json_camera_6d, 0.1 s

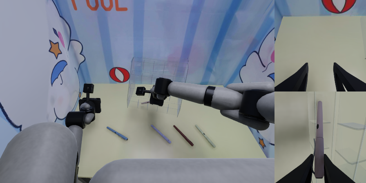R 101 53 754, -2 40 92, 22 -89 40, 16. L -223 52 733, 4 -22 98, 100 3 -3, 39. Base. Camera 701, 0 -70 -72
{"right": {"position": [0.101, 0.053, 0.754], "rotation": [-0.976, -0.205, 0.069, 0.215, -0.893, 0.396], "gripper": 0.016}, "left": {"position": [-0.223, 0.052, 0.733], "rotation": [0.025, -0.976, -0.216, 0.999, 0.033, -0.031], "gripper": 0.039}, "base": [0.000, 0.000, 0.000]}

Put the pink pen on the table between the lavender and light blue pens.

{"right": {"position": [0.116, 0.043, 0.729], "rotation": [-0.977, -0.205, 0.067, 0.214, -0.892, 0.398], "gripper": 0.000}, "left": {"position": [-0.224, 0.052, 0.733], "rotation": [0.025, -0.976, -0.216, 0.999, 0.033, -0.030], "gripper": 0.040}, "base": [0.000, 0.000, 0.000]}
